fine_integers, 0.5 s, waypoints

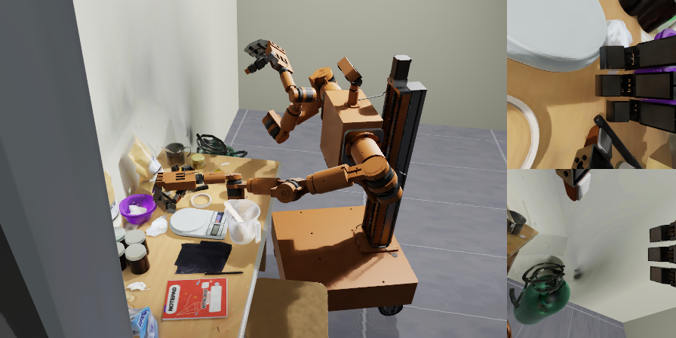R 379 -403 416, 77 -3 -64, 33 87 36, 114, tips -129 -30 147, -227 -163 111, -203 -195 109, -175 -220 96. L 773 79 6, -8 7 -99, 64 76 1, 12, tips -133 68 120, -120 92 114, -84 106 114, -63 131 102. Camera 580 1623 1223, -9 -82 -56, -99 10 0
37890,-40309,41637,5837,21955,2386,11400,-12895,-2998,14729,-22676,-16255,11075,-20330,-19464,10853,-17539,-22045,9569,77275,7919,642,-10443,-28592,-628,1223,-13303,6843,12049,-12047,9157,11351,-8450,10573,11378,-6277,13069,10155

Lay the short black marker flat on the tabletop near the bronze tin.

37892,-40309,41632,5849,21957,2388,11400,-12892,-2988,14734,-22644,-16236,11104,-20291,-19440,10887,-17483,-22007,9619,76232,9113,6968,-10438,-28670,-679,1102,-13283,6788,12112,-11995,9120,11403,-8439,10561,11371,-6246,13034,10146
